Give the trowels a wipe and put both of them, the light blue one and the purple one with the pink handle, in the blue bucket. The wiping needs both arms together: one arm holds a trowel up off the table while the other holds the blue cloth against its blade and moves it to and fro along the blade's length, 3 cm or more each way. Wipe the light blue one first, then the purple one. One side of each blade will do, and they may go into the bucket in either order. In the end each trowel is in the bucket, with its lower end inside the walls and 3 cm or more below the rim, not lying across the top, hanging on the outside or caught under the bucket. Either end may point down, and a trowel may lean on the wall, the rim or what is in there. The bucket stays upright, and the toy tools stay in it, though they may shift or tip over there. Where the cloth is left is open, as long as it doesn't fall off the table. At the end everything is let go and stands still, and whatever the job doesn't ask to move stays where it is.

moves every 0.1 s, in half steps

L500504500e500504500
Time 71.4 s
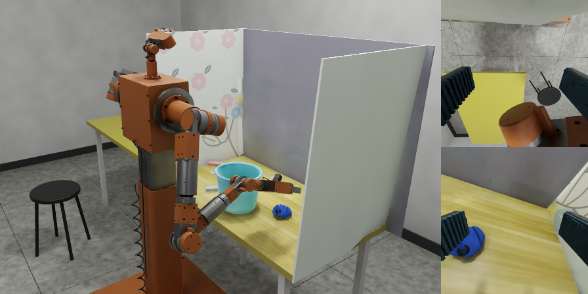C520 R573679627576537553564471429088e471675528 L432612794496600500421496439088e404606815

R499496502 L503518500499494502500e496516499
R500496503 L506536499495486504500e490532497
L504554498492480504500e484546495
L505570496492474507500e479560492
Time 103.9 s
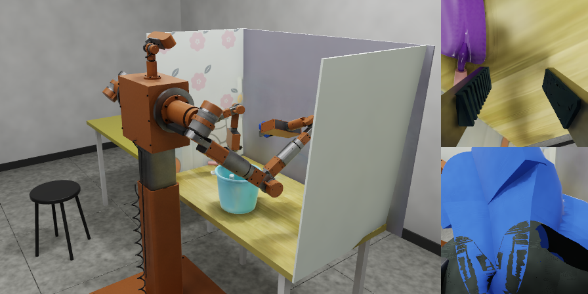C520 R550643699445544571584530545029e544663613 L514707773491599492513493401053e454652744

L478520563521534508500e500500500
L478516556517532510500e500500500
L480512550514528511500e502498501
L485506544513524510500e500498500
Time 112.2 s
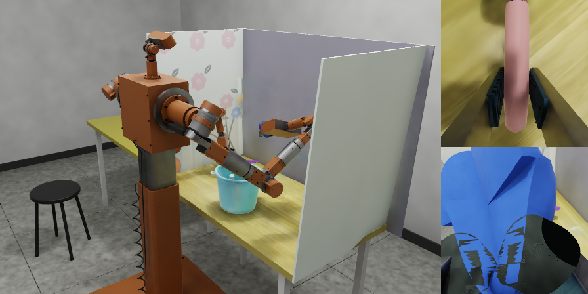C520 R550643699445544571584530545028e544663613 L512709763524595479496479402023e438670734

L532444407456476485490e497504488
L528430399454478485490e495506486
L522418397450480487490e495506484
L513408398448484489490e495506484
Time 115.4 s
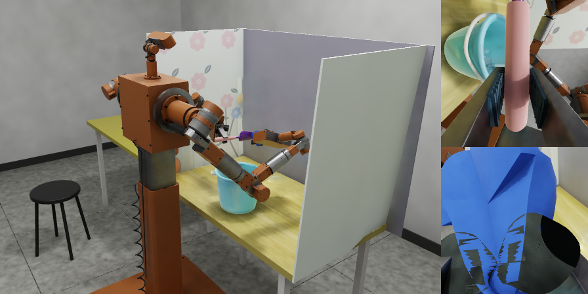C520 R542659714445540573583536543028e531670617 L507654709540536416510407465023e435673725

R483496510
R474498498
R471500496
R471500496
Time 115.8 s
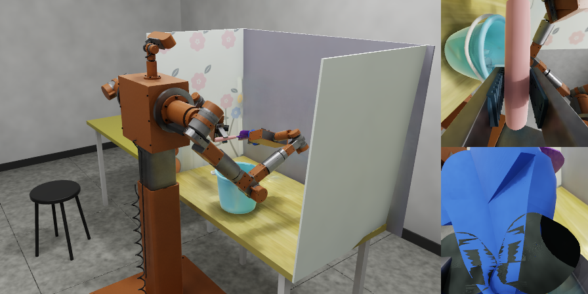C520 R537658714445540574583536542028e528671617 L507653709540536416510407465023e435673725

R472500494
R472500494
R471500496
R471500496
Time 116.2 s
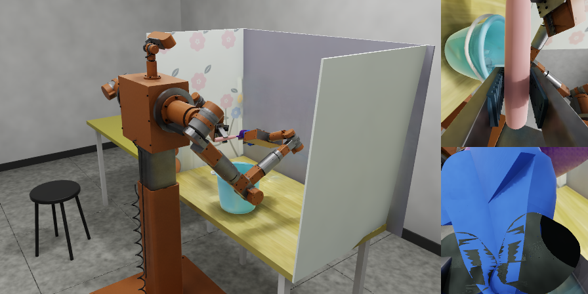C520 R532658713445540573583536542028e525673616 L507653709541536416510407465023e435673725

R482498497
R505500504
R520500510
R524498511
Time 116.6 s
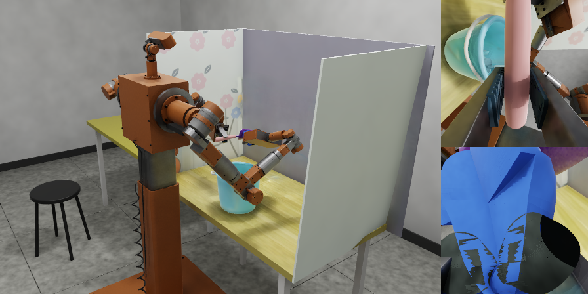C520 R532658714445540573583537543028e525672617 L507653709541536416510407465023e435673725

R524498511
R526498512
R526496512
R527496510
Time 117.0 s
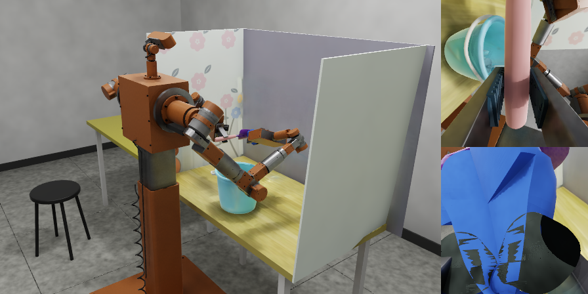C520 R538658716445540573583537543028e529670618 L507653709541536416510407465023e435673725

R526498509
R515498506
R493498500
R476500495
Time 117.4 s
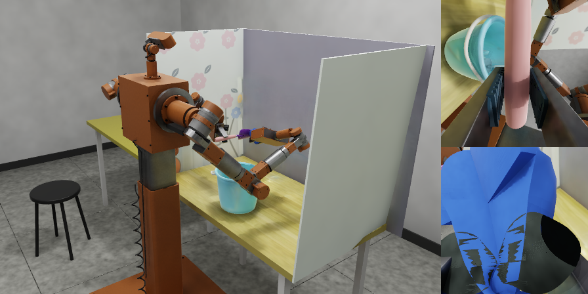C520 R540657717445540573583536542028e530669619 L507653709541536416509407464023e435673725

R473500493
R473500493
R472500494
R472500494
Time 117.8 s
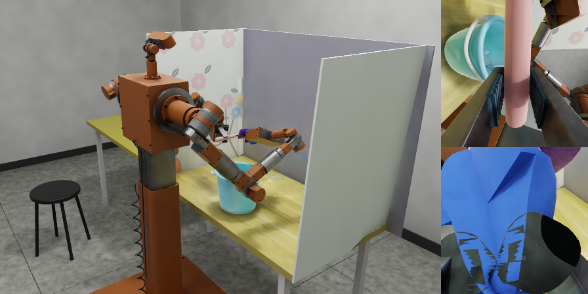C520 R534657715445540574583536542028e526671618 L507653709541536416509407464023e435673725

R473500493
R473500493
R481500496
R502500504
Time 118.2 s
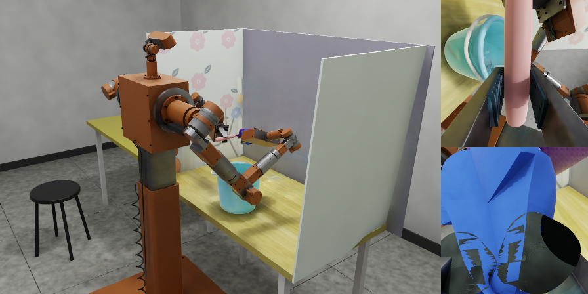C520 R530657714445540573583537542028e523673617 L507653709541536416510407465023e435673725

R516500509
R516498509
R516498509
R514498508
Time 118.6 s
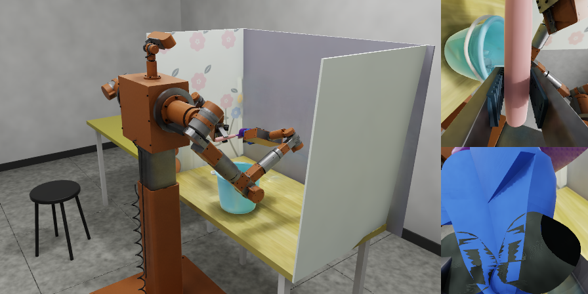C520 R533658716445540573583537543027e525671619 L507653709541536416510407465023e435673725

R512498507
R512498507
R511498506
R511498506
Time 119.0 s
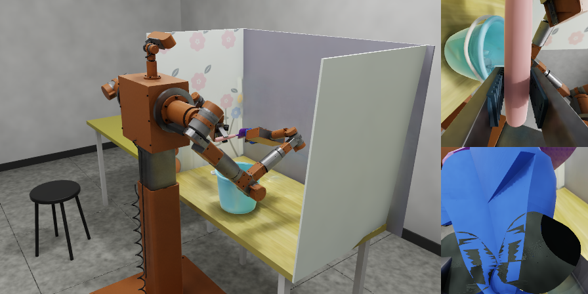C520 R535657717445540573583537543027e527670619 L507653709541536416510407465023e435673725

R509498504
R508498503
R508498503
R506498505
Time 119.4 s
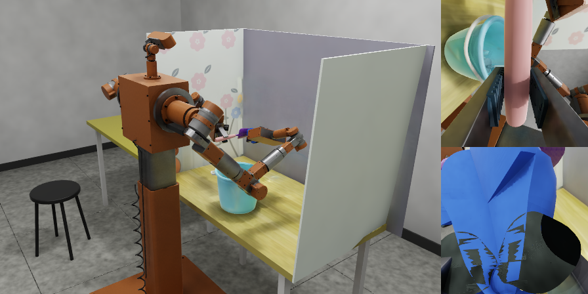C520 R537657718445540573583536543027e529669620 L507653709541536416510407465023e435673725

R506500505
R508500503
R508498503
R509498504
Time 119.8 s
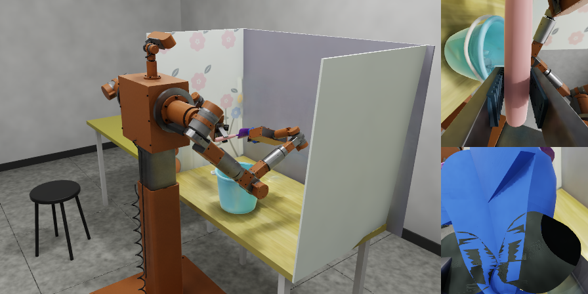C520 R538657719445540573583536543027e530668620 L507653709541536416510407465023e435673725

R506500505
R506500505
R508498503
hold
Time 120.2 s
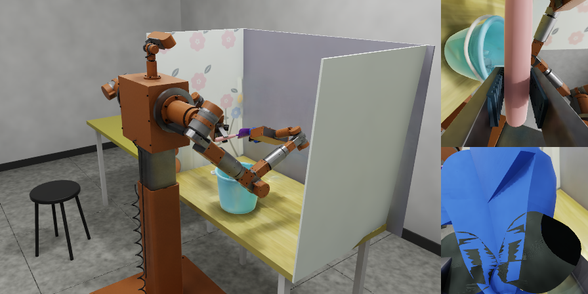C520 R540657720445540573583536543027e531667621 L507653709541536416509407465023e435673725

hold
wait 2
R516532502496506495490e501506488
R563610499488516476490e504520461
R611694481479522455490e511530431
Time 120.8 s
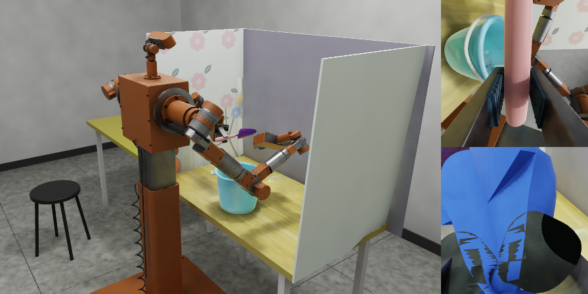C520 R550672720457550575590526534027e531670616 L507653709541536416510407464023e435673725

R634738447470520443490e513534412
R623722422469512445490e509530417
R580644432477504463490e504518444
R525556469491500488490e501506478
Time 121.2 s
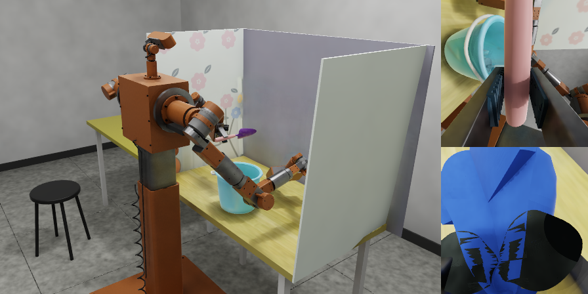C520 R571710707483573566597500524027e533675601 L507653709541536416510407464023e435673725

R501508496
hold
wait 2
L502498491499502502490e503498502
L509492472493510510490e508494509
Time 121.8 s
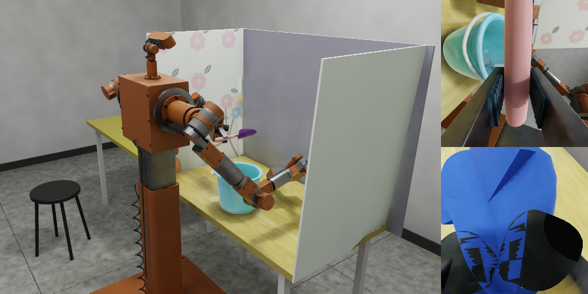C520 R571711707483573566597500525027e533675601 L507653707538536415511407466023e435673726

L514484448486516519490e517486518
L515480426483522530490e523482522
L511480411482528541490e531476528
L505482402482528551490e536470532
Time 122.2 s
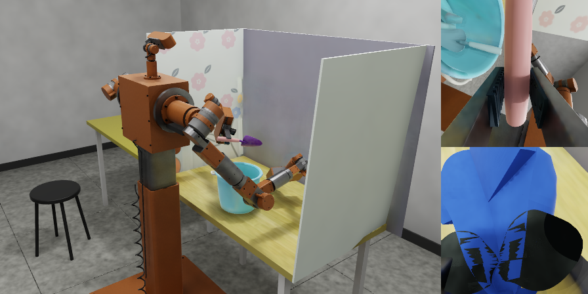C520 R571711707483573566597500525027e533675601 L509648689513529405530408476023e441668731

L499488400485528564490e538466533
L494500404491526573490e539460534
L491508411498522580490e539458534
L492520427504516582490e538456533
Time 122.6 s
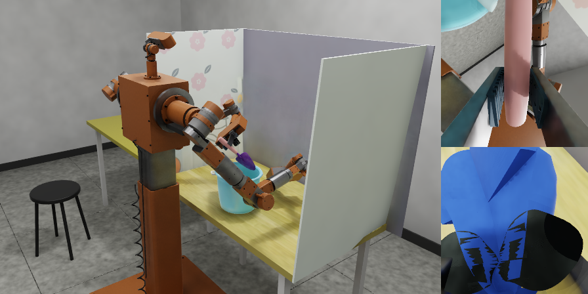C520 R571711707483573566597500525027e533675601 L508648668481520404572436472023e449660737

L494530441509510582490e536456529
L498538456514506578490e532458524
L505538469518500570490e529460521
L509536482517496558490e522466517
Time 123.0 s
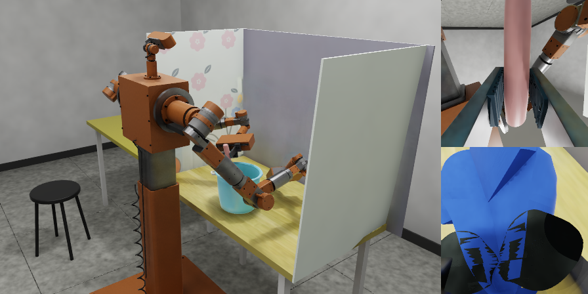C520 R571711707483573566597500525027e533675601 L508655659469515406594488467022e455652742

L508532493512496541490e516476512
L504522498508498523490e510484507
L503506500503500510490e506492502
hold
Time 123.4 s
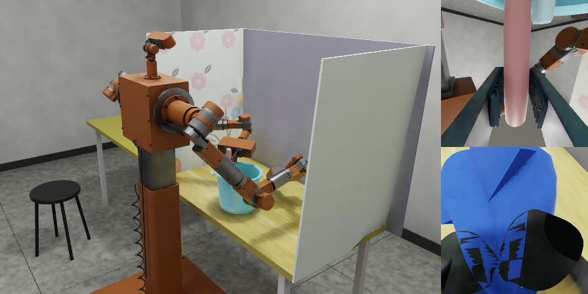C520 R571711707483573566597500525027e533675601 L509659659468514406595504468022e457649744

hold
hold
hold
R500510500500500500506 L500512503500500500506
R500518500 L499524504
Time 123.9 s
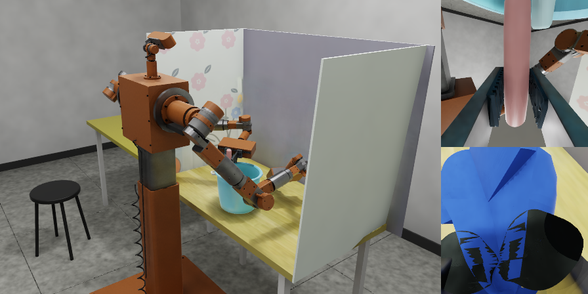C520 R571712707484573566597500524028e533675601 L510661659468514406595504468023e457649744

R500520500 L501526506
R500520500500500500506 L501526506
R500522500 L501526506
R500522500 L502526504
